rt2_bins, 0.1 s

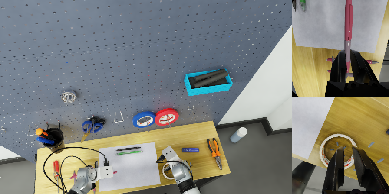R 291 -179 58, 30 11 -95, 51 -86 6, 14. L 258 163 59, 15 -18 -97, -98 -12 -13, 9. Camera 73 -33 1132, 49 -3 -87, -5 -100 1

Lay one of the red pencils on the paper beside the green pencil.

0 127 129 127 127 130 129 209 133 119 127 128 125 126 255
